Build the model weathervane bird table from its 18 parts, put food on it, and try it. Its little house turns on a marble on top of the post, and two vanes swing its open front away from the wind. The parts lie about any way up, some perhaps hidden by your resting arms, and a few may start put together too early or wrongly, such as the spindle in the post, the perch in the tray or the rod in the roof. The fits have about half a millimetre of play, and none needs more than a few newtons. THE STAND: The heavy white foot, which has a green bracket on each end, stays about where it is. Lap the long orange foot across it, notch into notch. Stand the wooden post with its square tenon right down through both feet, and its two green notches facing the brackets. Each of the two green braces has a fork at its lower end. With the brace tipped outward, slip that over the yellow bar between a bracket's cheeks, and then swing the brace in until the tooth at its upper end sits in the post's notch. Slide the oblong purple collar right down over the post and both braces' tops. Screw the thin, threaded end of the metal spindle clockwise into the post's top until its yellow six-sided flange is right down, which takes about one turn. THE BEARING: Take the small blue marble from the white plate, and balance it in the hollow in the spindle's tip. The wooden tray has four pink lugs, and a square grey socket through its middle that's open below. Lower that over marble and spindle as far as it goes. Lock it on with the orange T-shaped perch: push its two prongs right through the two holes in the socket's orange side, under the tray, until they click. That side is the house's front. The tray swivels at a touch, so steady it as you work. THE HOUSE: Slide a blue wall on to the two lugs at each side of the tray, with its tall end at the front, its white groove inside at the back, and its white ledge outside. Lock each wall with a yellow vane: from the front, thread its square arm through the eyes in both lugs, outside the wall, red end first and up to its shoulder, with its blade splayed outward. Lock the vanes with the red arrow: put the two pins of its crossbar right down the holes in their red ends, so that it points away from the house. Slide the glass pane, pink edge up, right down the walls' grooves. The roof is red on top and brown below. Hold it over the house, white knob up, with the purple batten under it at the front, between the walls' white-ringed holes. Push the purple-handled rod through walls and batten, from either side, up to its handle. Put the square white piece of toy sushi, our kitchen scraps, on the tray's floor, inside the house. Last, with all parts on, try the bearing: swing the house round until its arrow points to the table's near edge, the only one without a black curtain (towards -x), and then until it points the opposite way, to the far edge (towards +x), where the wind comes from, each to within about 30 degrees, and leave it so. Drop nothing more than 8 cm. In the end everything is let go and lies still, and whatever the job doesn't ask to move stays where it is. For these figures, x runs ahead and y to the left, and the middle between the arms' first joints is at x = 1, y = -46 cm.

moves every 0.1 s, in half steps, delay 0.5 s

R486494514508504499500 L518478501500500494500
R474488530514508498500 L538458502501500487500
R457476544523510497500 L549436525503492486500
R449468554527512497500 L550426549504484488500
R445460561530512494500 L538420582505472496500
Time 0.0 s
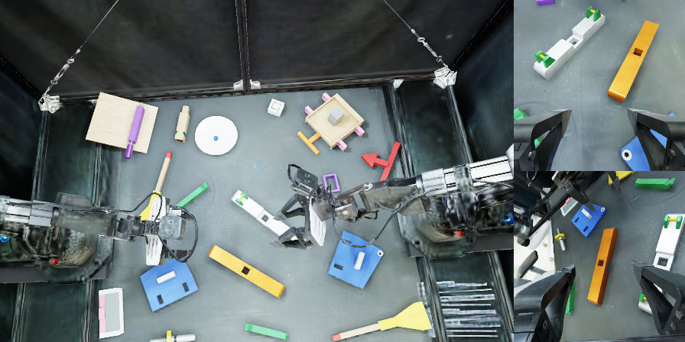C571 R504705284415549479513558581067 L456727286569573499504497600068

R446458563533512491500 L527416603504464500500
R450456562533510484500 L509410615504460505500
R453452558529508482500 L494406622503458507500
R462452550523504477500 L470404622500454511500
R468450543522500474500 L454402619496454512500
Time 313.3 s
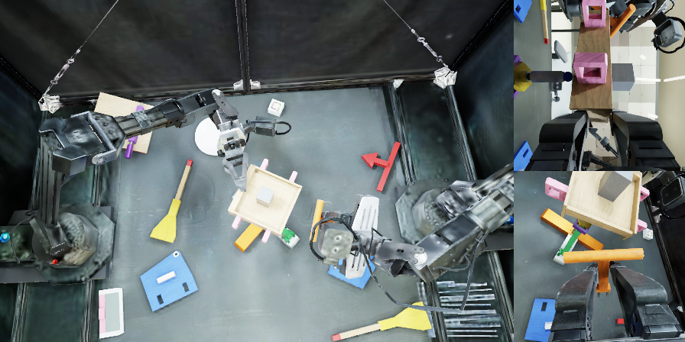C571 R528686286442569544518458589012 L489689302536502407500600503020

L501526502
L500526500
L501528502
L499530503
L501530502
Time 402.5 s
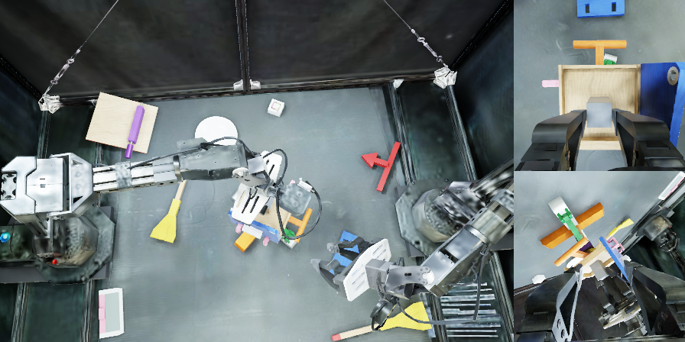C571 R531696268434572522428448454049 L501701300524596488544500590028

R572544455448532506500
R570542456450532505500
R569544457451532503500
R569544457453532502500
R568546461453530502500
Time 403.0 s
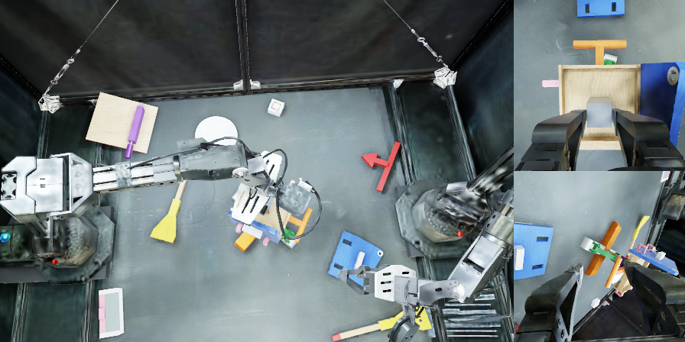C571 R546705259433573512427432506049 L501701300524596488544500590028

R570546460452530500500
R568546461454530499500
R569546463454528499500
R567544464455528497500
R566544466455526497500
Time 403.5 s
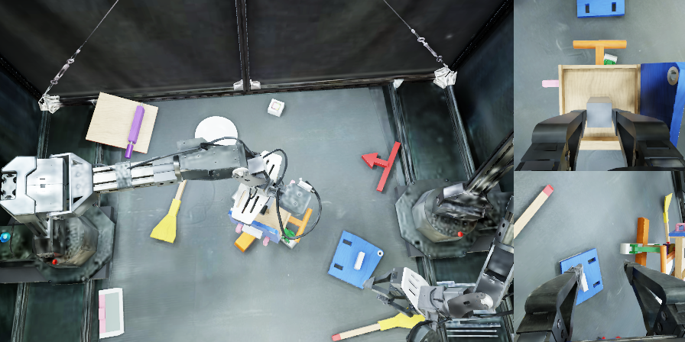C571 R560713250431573501439442555049 L501701300524596488544500590028

R561540469460524497500
R558538472464522497500
R549536478471518497500
R542532481472514496500
R524532484482506499500
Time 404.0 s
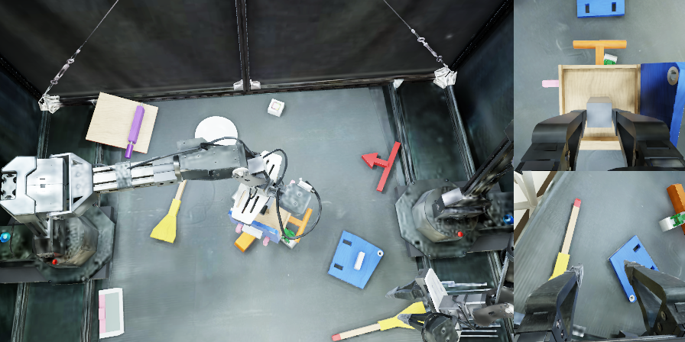C571 R574722242431572491460473587049 L501701300524596488544500590028

R506534489491502499500
R496530495
R491524499
R493518505
R500512504
